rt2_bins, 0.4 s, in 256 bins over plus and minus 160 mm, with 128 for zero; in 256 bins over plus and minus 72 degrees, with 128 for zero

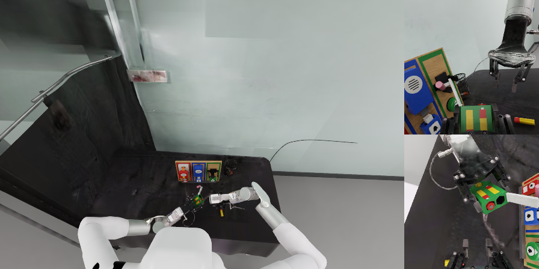R 392 -113 154, 11 62 -78, 93 21 30, 27. L 402 -21 150, 64 -77 5, -73 -63 -26, 52. Camera -41 -64 1186, 67 5 -74, 8 -100 1

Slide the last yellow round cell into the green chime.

0 118 110 104 91 103 177 154 128 128 128 128 128 128 125
